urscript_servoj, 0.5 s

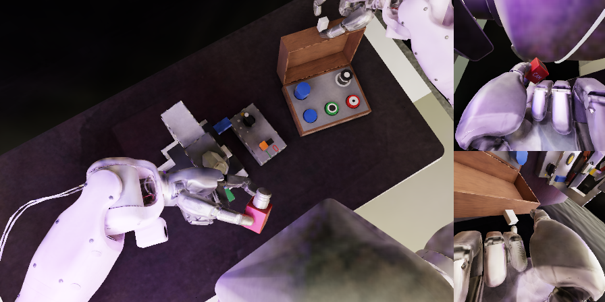R joints 35 -62 78 82 -94 45 -8, 511 -394 204, 10 51 -85, -87 47 18, 50, tips -61 -64 200, -56 -121 199, -28 -76 100, -9 -79 93, 10 -87 83. L joints 91 -48 0 107 2 48 -29, 241 -5 349, -92 -38 0, 24 -57 -78, 34, tips -51 75 197, -50 119 198, -23 75 103, -3 77 97, 16 85 87. Camera 247 38 952, 17 -11 -98, -54 -84 0
servoj([0.6090, -1.0771, 1.3590, 1.4359, -1.6452, 0.7770, -0.1476]) # right
rq_move(121) # right
set_thumb([-0.061, -0.064, 0.200]) # right
set_index([-0.056, -0.121, 0.199]) # right
set_middle([-0.028, -0.076, 0.100]) # right
set_ring([-0.009, -0.079, 0.093]) # right
set_little([0.010, -0.087, 0.083]) # right
servoj([1.5836, -0.8412, -0.0006, 1.8718, 0.0382, 0.8461, -0.5054]) # left
rq_move(164) # left
set_thumb([-0.051, 0.075, 0.197]) # left
set_index([-0.050, 0.119, 0.198]) # left
set_middle([-0.023, 0.075, 0.103]) # left
set_ring([-0.003, 0.077, 0.097]) # left
set_little([0.016, 0.085, 0.087]) # left

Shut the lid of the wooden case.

servoj([0.6645, -1.0737, 1.3446, 1.3780, -1.6735, 0.8443, -0.1326]) # right
rq_move(113) # right
set_thumb([-0.060, -0.065, 0.200]) # right
set_index([-0.055, -0.121, 0.199]) # right
set_little([0.009, -0.087, 0.083]) # right
rq_move(203) # left
set_thumb([-0.051, 0.074, 0.197]) # left
